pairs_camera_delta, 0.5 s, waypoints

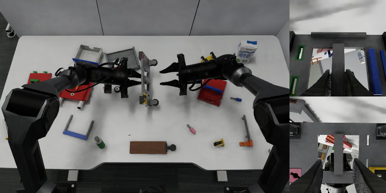R 71 -67 824, -83 11 55, 4 99 -13, 37. L -11 -61 837, 86 6 50, -2 -99 15, 16. Camera 840, 0 -43 -90

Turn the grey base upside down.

R: position x=-17 y=+0 z=+5 rotation rx=-1.7 ry=-1.4 rz=+0.7 grip=-1 | L: position x=+4 y=-5 z=-9 rotation rx=+0.5 ry=+1.8 rz=-0.9 grip=-16
